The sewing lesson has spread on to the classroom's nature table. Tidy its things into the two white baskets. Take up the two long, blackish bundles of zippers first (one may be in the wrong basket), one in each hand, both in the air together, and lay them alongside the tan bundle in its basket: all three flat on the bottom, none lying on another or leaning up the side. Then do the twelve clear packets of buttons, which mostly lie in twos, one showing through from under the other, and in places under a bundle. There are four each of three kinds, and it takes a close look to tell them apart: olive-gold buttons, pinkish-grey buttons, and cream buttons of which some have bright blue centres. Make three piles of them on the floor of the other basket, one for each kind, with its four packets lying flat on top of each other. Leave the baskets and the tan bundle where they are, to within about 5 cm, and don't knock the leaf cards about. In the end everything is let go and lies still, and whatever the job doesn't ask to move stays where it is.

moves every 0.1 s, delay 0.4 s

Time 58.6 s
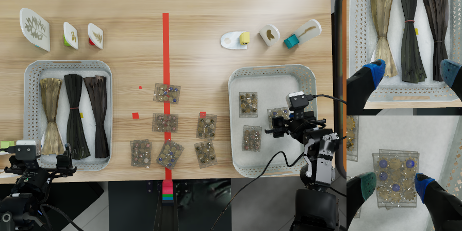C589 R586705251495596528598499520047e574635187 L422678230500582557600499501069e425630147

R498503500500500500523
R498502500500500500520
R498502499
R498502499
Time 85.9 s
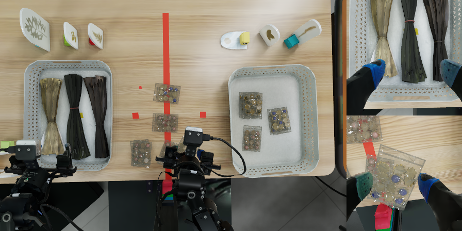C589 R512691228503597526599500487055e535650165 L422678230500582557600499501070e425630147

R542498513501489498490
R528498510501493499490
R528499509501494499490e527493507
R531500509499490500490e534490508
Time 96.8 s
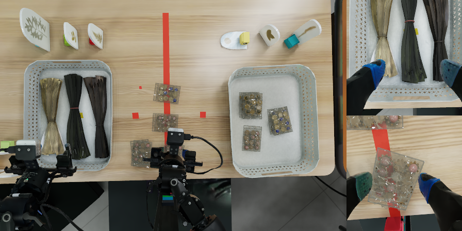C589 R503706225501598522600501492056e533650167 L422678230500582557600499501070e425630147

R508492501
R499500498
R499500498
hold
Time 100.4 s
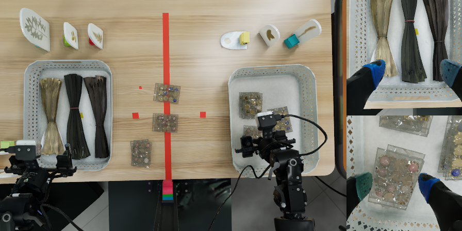C589 R564704237494597523598502518056e569640171 L422678230500582557600499501070e425630147

R502506502
R502505502
R501503502500500500516
R501501502500500500516
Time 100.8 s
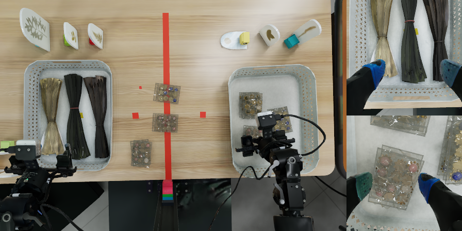C589 R565708237494597523598502518056e568640171 L422678230500582557600499501070e425630147

R501500502500500500514
hold
R501500502
hold
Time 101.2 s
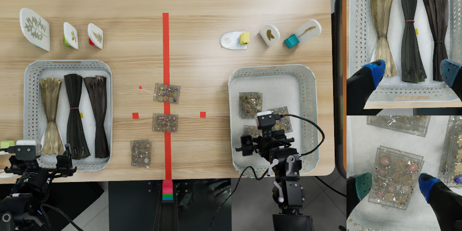C589 R566709237494597523598502518063e568641172 L422678230500582557600499501070e425630147

hold
hold
hold
hold
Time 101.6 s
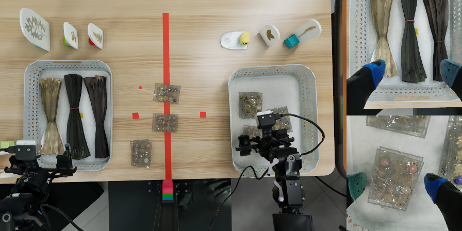C589 R566709237494597522598502518071e568641172 L422678230500582557600499501070e425630147

hold
R500477500
R500454500
R488450506504492499500
R474461507504484499500
R466478504503480501500
R467488504503479501500
R471494505503480500500
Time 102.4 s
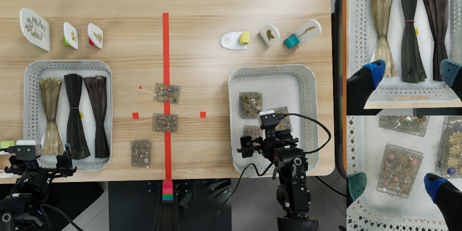C589 R565702237493597521598503519071e570639171 L422678230500582557600499501070e425630147

R471496505502481500500
R471498505502481501500e503499512
R471498506503480502500e502499513
R472499505503480501500
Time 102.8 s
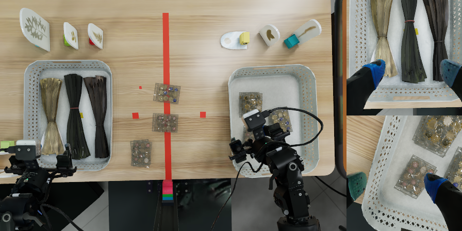C589 R552691239486596524590502544071e572638172 L422678230500582557600499501070e425630147

R472499505502481501500
R471500505502481502500
R471500505502481502500
R472500505501481502500e501497521
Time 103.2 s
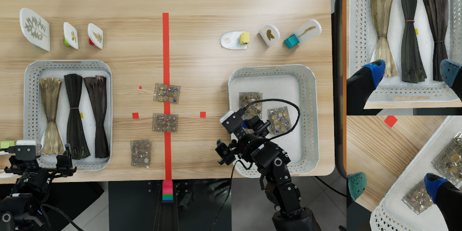C589 R541690240478595522574501567071e572638177 L422678230500582557600499501070e425630147

R470500505501481502500e502495524
R470504505501482501500
R468509506501484501500
R471508505501488502500
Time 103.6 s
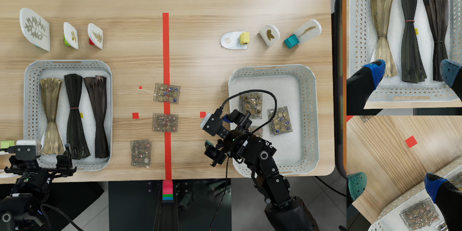C589 R531690241472594518556501583071e570640181 L422678230500582557600499501070e425630147

R472510504500490502500e491499521
R470514505500490501500e490497524
R469515505501490501500
R478510503500493501500
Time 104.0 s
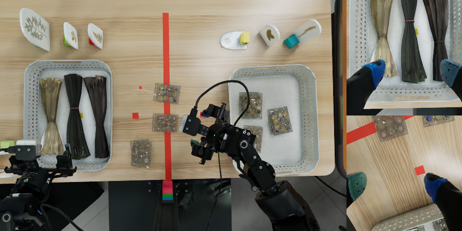C589 R516692243465593511531501595071e566640191 L422678230500582557600499501070e425630147

R483508502499495500500
R484507504500495500500e493494517
R483507503500495501500e495492518
R489507503501496499500
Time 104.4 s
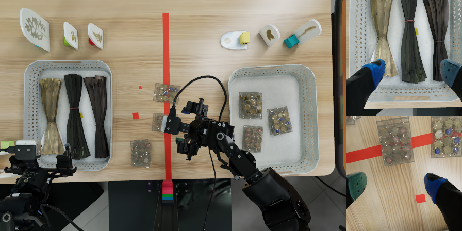C589 R505697244461592507518501598071e561640199 L422678230500582557600499501070e425630147

R491505503500497500500
R491504501500497501500
R493503502e499492512
R493503500500498500500e499491513
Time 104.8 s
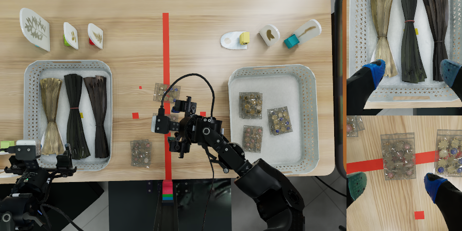C589 R499700245460592504511501599071e557639204 L422678230500582557600499501070e425630147

R495503502501497499500
R496504502
R494502501500499500500
R497501500
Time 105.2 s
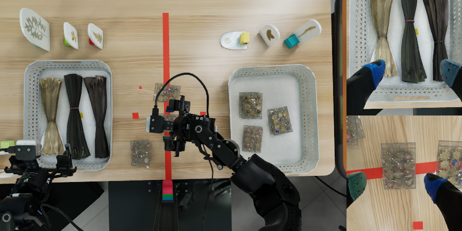C589 R495701245459591502507501600071e555638207 L422678230500582557600499501070e425630147

hold
hold
hold
R500515500
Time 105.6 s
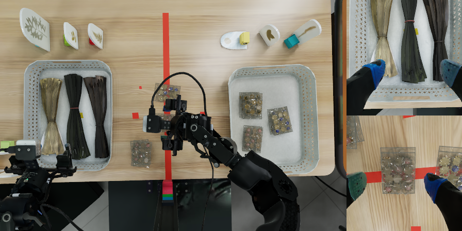C589 R493702245460591502506500600071e554637209 L422678230500582557600499501070e425630147

R501530499500499500500
R503530497
R503519496
R500509497
R499504498499500500460
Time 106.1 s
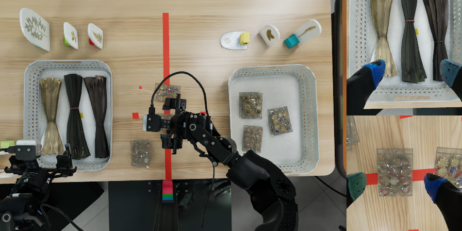C589 R493705247459591503505499600071e552637209 L422678230500582557600499501070e425630147

R499502498499500501460
R500501498500500500460
R500501498500500500460
R500501498499500500460
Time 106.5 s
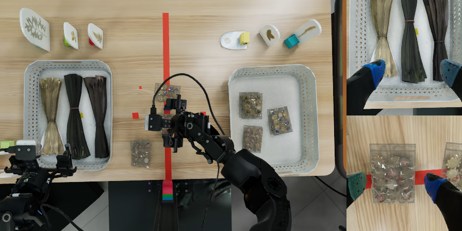C589 R494711246460591502505499600071e549638210 L422678230500582557600499501070e425630147

R500501498499500500460
R504486498
R508472497
R517462497
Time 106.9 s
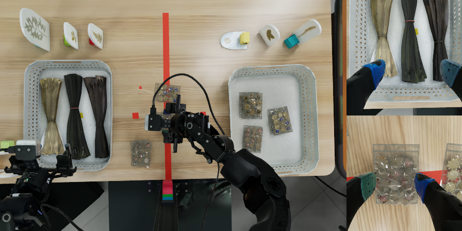C589 R494712246459591502505500600047e549638210 L422678230500582557600499501070e425630147

R523461497
R528462496
R528462496e536475495
R517475499e523481499
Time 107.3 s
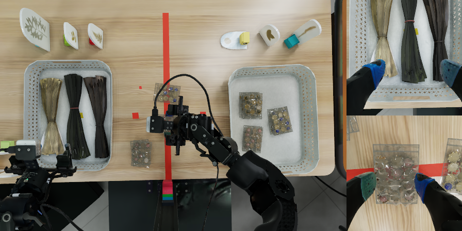C589 R496706244460592500504501600047e554637208 L422678230500582557600499501070e425630147

R507490503
R499498500
hold
hold
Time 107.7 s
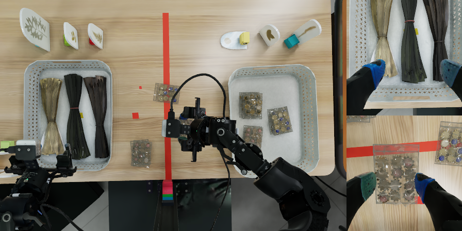C589 R507692243459591500505502600047e567631206 L422678230500582557600499501070e425630147

hold
R508499499500508500490
R517499497500516500490
R525501494500519499490
R524501495500519500490
R522500495500519500490
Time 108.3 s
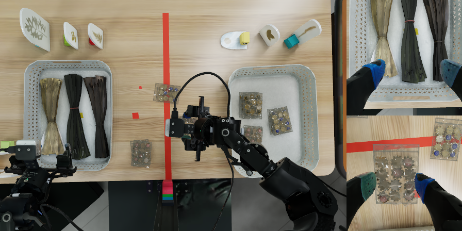C589 R508691243459591502506500600047e569629206 L422678230500582557600499501070e425630147

R523500495500520500490
R522499494500520501490
R523499495500520500490
R523499495500519500490
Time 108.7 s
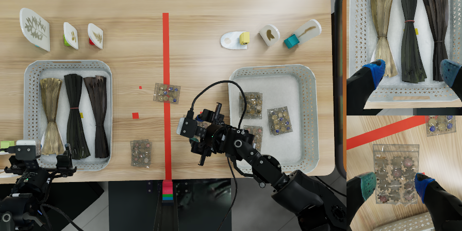C589 R516691242462592512531500595047e575627199 L422678230500582557600499501070e425630147

R523499496500519500490
R524500495500520500490
R523500496501520500490
R523500495500519500490
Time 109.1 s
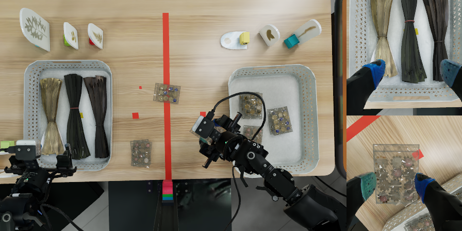C589 R526691241467592522557500582047e580625192 L422678230500582557600499501070e425630147

R523500495500519500490
R524499496500519500490
R524499495500519500490
R524499496501520499490
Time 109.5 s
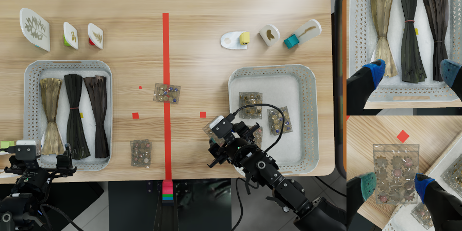C589 R535691240474592531577500564047e584621187 L422678230500582557600499501070e425630147

R524500495500520499490
R523500495500519500490
R524499496501519500490
R524499496501519499490
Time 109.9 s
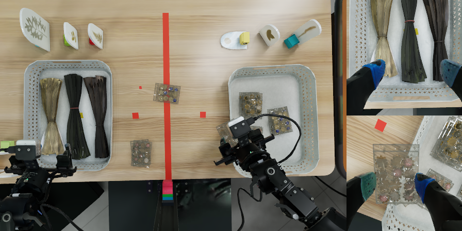C589 R543691238482592536590501544047e586618183 L422678230500582557600499501070e425630147

R524500495500519499490e500499489
R523505496500516499490e498504488
R521511496500514500490
R515519497500508500490
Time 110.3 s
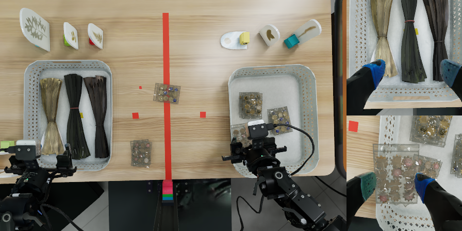C589 R552691237493592539599501517047e588615180 L422678230500582557600499501070e425630147

R512520498500503499490
R507518499
R506516498e493514493
R504513498e493514492
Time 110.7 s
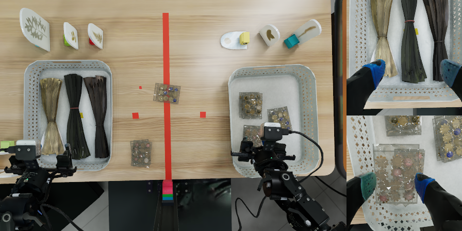C589 R562693235502592540600500493047e588616177 L422678230500582557600499501070e425630147

R504510498
R505509499
R505508499
R504507500
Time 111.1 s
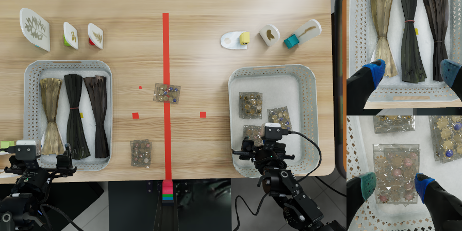C589 R564699235503591540600500493047e586620175 L422678230500582557600499501070e425630147

R503506501
R501506501
R501504501500501500523
R501501502500501500523
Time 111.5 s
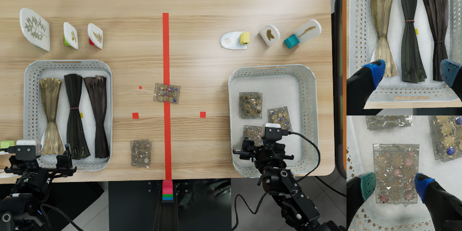C589 R565703234503592540600500492047e584623174 L422678230500582557600499501070e425630147

R501500502501500500520
hold
hold
hold
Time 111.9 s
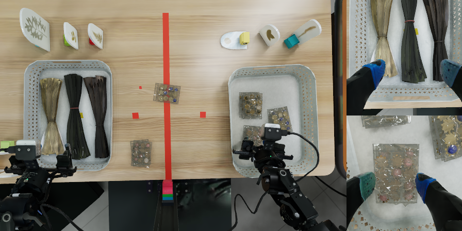C589 R566705234504592540600500491057e584624174 L422678230500582557600499501070e425630147

hold
hold
hold
hold
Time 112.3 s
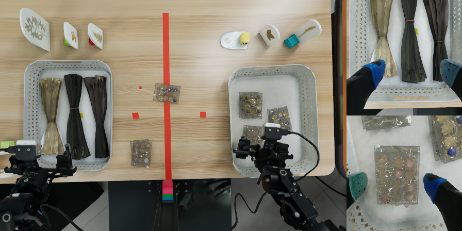C589 R566705235504592540600500491069e584624174 L422678230500582557600499501070e425630147

hold
R500478500
R500456500
R489459509502492499500
R476476515502485499500
R467492514501482501500e494514506
R467496518502481501500e492518508
R467499517501481501500
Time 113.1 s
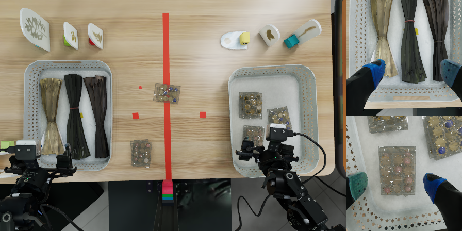C589 R566695235504591541600499492069e586619174 L422678230500582557600499501070e425630147

R471497520503481500500
R471500517502481500506
R472500517502481500506
R471499517502481500505
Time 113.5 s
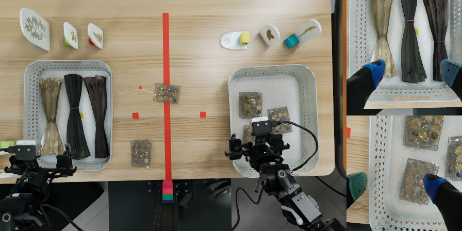C589 R555692239494591541599500514069e586621176 L422678230500582557600499501070e425630147

R472499517502482500500
R470502518501483501500
R469504519501484501500
R477503515501488500500
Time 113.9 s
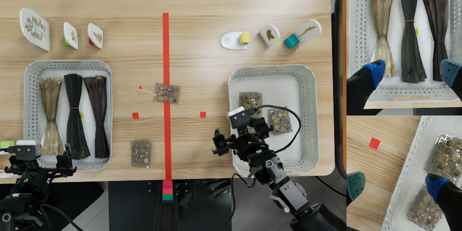C589 R541691247481589541590499543074e581627183 L422678230500582557600499501070e425630147

R478506515501490500500
R475509517501490499500
R468510518501489500500
R480505512501493500500
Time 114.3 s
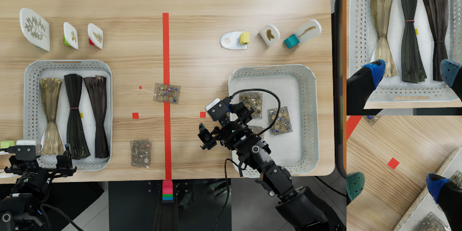C589 R528692253470588537577500563076e576632190 L422678230500582557600499501070e425630147

R482506512500493500505
R477509516501491500505
R470509518501490501500
R481506512501493500500
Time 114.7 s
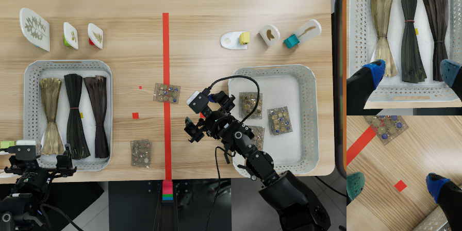C589 R517695258465587533568499574076e568636198 L422678230500582557600499501070e425630147

R488505511500495499500
R487505510500495499500
R485504510501495500500e482502510
R489504508501496500500
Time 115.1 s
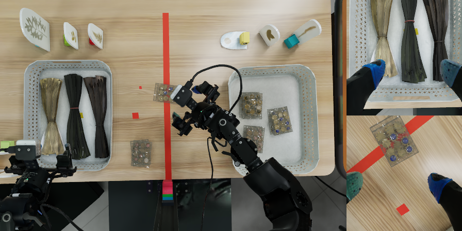C589 R508698263460587530558499581080e560637204 L422678230500582557600499501070e425630147

R492503506500498500500
R495502506500498500500
R494501506501497500500
R495502505
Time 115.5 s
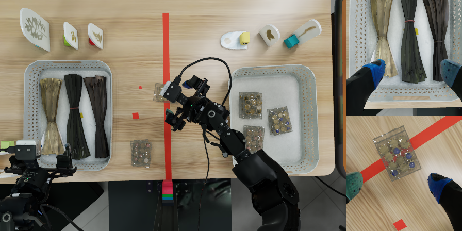C589 R502701266458587527552499586080e554638208 L422678230500582557600499501070e425630147

R494502504500498500500
R494501505500497500500
R498500504
R500500502
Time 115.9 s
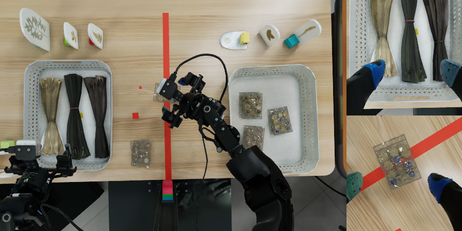C589 R499702268457586526550499587080e550637210 L422678230500582557600499501070e425630147

hold
hold
hold
hold
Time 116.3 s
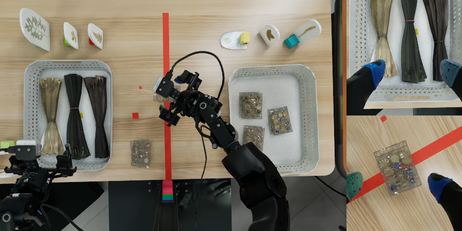C589 R497702269456586525547499588080e547637212 L422678230500582557600499501070e425630147

R503514502
R505529502
R507531499499501498500
R507519499
R503508501
R501503502500501500460
R500501500500500500460
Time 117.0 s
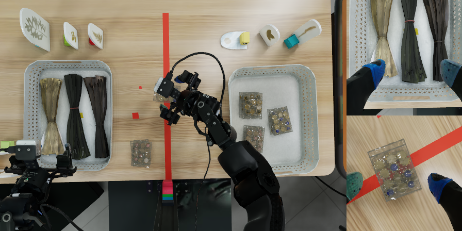C589 R497708269455586525547498588080e543637213 L422678230500582557600499501070e425630147

R500500500500500500460
R501500500500500500460
R502500500500500500460
R501500500500500500460
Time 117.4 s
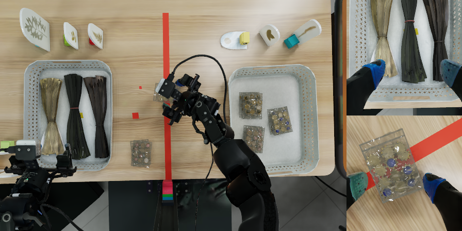C589 R498712269457586525548498588063e540636214 L422678230500582557600499501070e425630147

R504486498
R508471497
R517461497
R522461494500500502490
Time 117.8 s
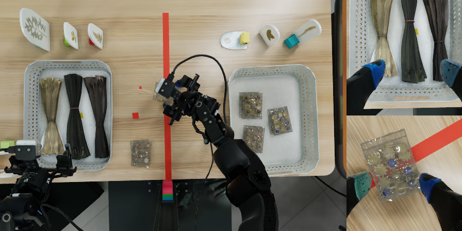C589 R498712269456586525548498588059e540636214 L422678230500582557600499501070e425630147

R528463492e541488489
R528463492500500502490e538484490
R518477496
R505490500
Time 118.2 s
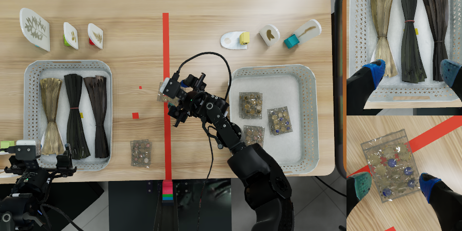C589 R502703268457587524547498588059e550637211 L422678230500582557600499501070e425630147

R497497500
R498498500
hold
hold
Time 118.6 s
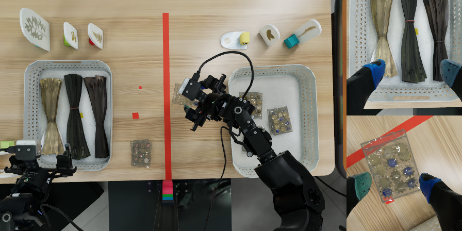C589 R513692266457587524548500588059e564632208 L422678230500582557600499501070e425630147

hold
hold
hold
R514500496500508500490
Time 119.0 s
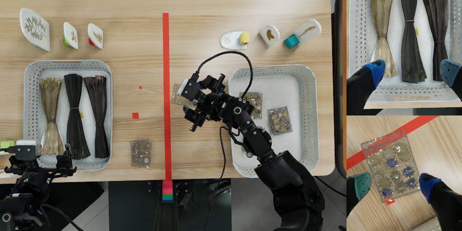C589 R513691266456587524548500588058e564632207 L422678230500582557600499501070e425630147

R528500492500516500490
R538503488499519499490
R536503487499519499490
R534501488500519499490
R535501487500519499490
R536501487500519500490
